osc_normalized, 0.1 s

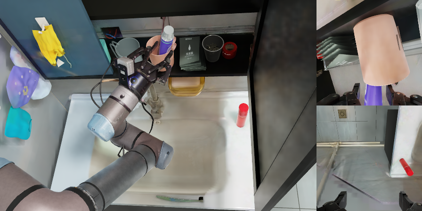R 371 -367 427, 50 0 -87, 2 100 1, 88. L 594 120 442, 85 -53 7, 49 83 27, 48. Camera -1 -8 1181, 47 15 -87, 7 -99 -13

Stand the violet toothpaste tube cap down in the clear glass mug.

[0.000, 0.000, 0.000, 0.000, 0.000, 0.000, -1.00, 0.019, -0.010, 0.004, 0.000, 0.000, 0.000, -0.09]
